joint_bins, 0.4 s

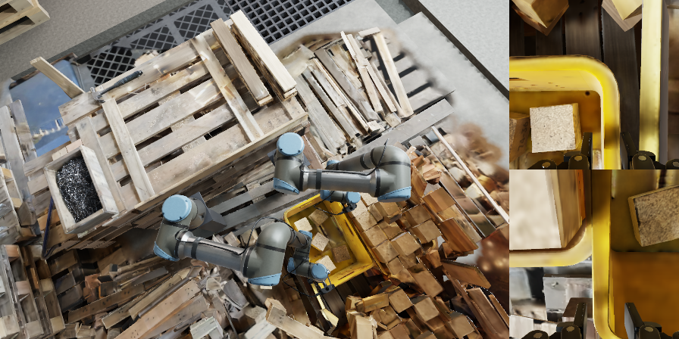R joints 144 -171 -125 21 100 56, -260 -484 -391, 18 -1 -98, 5 100 0, 36. L joints -222 -171 -75 -14 80 50, -614 -129 -375, -26 1 -97, 5 100 0, 27. Camera -332 -16 1306, 27 -6 -96, -48 -87 -8

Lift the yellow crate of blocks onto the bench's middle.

128 121 134 129 128 128 106 128 123 132 129 128 128 76
